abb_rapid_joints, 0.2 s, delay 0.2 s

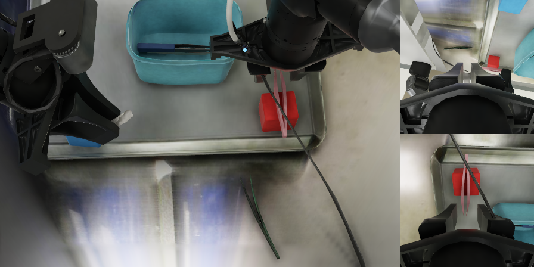R joints 32 113 -87 -4 64 30, 355 -115 60, 11 0 -99, -5 100 0, 32. L joints -16 95 -64 -47 67 89, 253 76 143, -14 -66 -74, 98 0 -18, 11. Camera -4 2 713, 39 -3 -92, -3 -100 3
T_ROB_R: MoveAbsJ [31.5,112.7,-86.6,-4.5,63.8,30.3], vmax, fine, tool0;
T_ROB_R: g_MoveTo 32.3;
T_ROB_L: MoveAbsJ [-16.2,95.5,-63.8,-47.0,67.1,88.9], vmax, fine, tool0;
T_ROB_L: g_MoveTo 11.1;

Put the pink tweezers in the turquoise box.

T_ROB_R: MoveAbsJ [30.9,112.1,-87.4,-4.4,63.4,29.7], vmax, fine, tool0;
T_ROB_R: g_MoveTo 31.8;
T_ROB_L: g_MoveTo 4.4;
